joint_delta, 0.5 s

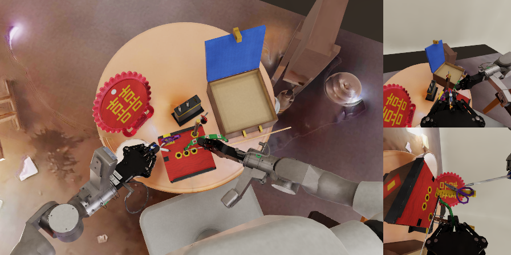R joints -15 44 -44 -97 -69 -1 -18, 311 -66 206, 68 68 -29, 24 16 96, 6. L joints -45 73 95 -119 -54 -14 -8, 314 59 341, 37 -87 -31, -89 -43 13, 5. Camera 141 28 1176, 22 -8 -97, -35 -94 0

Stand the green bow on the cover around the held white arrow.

R530427448553380556472494 L500500500500500500500495
